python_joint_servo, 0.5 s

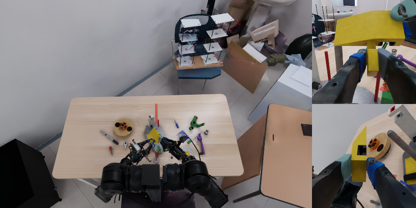R joints -21 32 -21 105 65 18 -3, 253 -34 213, 72 69 -12, 39 -54 -75, 18. L joints 6 -23 31 71 -4 -23 -51, 253 19 178, 62 -76 20, -78 -62 4, 10. Camera -131 -18 1224, 52 1 -86, -2 -100 -2
right.servo_j([-0.358, 0.554, -0.373, 1.834, 1.127, 0.317, -0.057])
right.gripper.move(0.018)
left.servo_j([0.102, -0.408, 0.545, 1.246, -0.071, -0.400, -0.885])
left.gripper.move(0.010)

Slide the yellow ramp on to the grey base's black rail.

right.servo_j([-0.360, 0.556, -0.372, 1.842, 1.126, 0.312, -0.059])
right.gripper.move(0.030)
left.servo_j([0.102, -0.409, 0.545, 1.248, -0.075, -0.403, -0.886])
left.gripper.move(0.000)
